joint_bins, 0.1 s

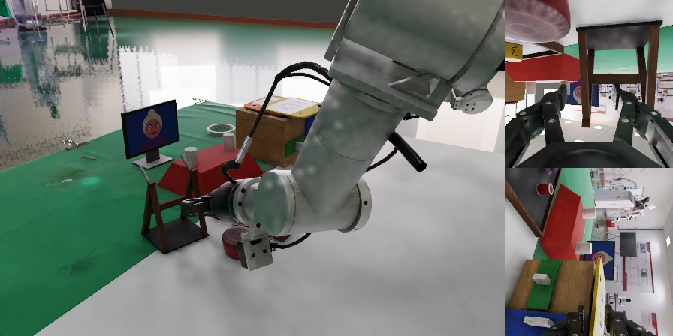R joints 12 31 -100 30 -18 71 33, 392 -272 149, 86 47 -19, 17 10 98, 26. L joints -20 -45 152 -54 -38 -42 80, 412 226 89, 81 -42 -41, 46 89 0, 57. Camera -96 820 501, 50 -76 -40, -84 -55 0

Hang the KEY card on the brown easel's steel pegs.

129 128 128 127 128 128 128 56 128 128 128 128 128 128 128 124
